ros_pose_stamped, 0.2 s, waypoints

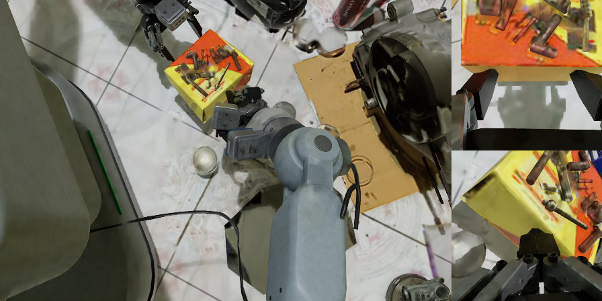R 301 68 140, -12 68 -73, 40 70 59, 0. L 262 177 138, 22 -57 -79, -93 -36 0, 70. Camera 193 -166 1018, 6 15 -99, 92 -40 0
right_pose: {position: {x: 0.3006, y: 0.0681, z: 0.1402}, orientation: {x: -0.171, y: -0.913, z: -0.345, w: 0.132}}
right_gripper: {position: 0.0000}
left_pose: {position: {x: 0.2620, y: 0.1766, z: 0.1378}, orientation: {x: 0.781, y: -0.535, z: 0.265, w: 0.183}}
left_gripper: {position: 0.0696}

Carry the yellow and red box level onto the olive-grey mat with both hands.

right_pose: {position: {x: 0.2894, y: 0.0538, z: 0.1548}, orientation: {x: -0.170, y: -0.905, z: -0.364, w: 0.140}}
right_gripper: {position: 0.0002}
left_pose: {position: {x: 0.2671, y: 0.1292, z: 0.1506}, orientation: {x: 0.770, y: -0.541, z: 0.275, w: 0.197}}
left_gripper: {position: 0.0702}
